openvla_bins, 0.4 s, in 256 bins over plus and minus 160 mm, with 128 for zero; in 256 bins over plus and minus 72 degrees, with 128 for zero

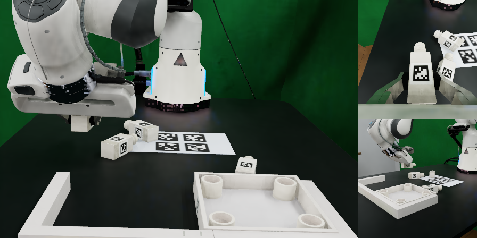R -176 -1 738, -2 53 85, 100 5 -1, 30. Camera 289, 5 -96 -28

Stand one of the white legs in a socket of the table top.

164 131 102 110 119 125 0
